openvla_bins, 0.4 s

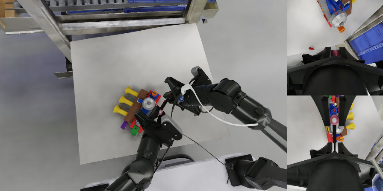R 90 8 635, -48 5 88, -66 -68 -32, 13. L 52 58 615, 26 -62 74, -66 -68 -33, 17. Camera 750, 1 -27 -96

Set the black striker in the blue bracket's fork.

145 125 105 132 129 126 37 127 133 133 122 130 129 0
